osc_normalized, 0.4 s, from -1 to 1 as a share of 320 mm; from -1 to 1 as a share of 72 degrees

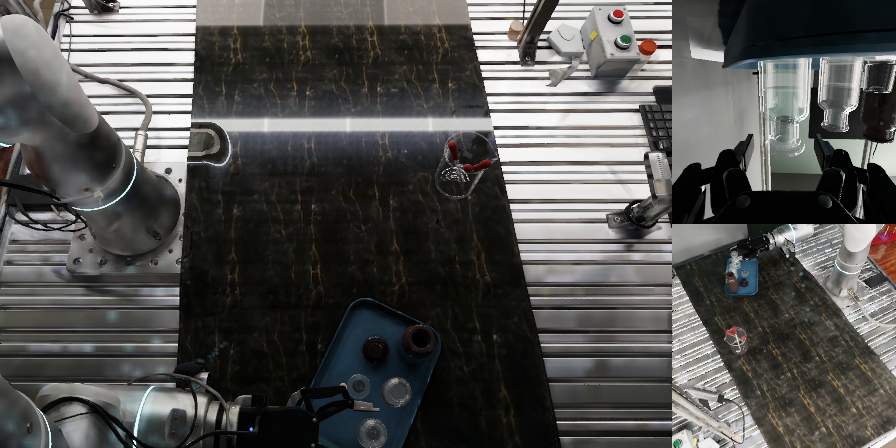R 419 -367 87, 100 -4 -6, 4 100 0, 61. Camera 374 -344 837, -1 37 -93, 100 0 -1

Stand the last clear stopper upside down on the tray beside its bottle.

[0.001, -0.002, 0.002, -0.001, 0.000, 0.001, 0.59]
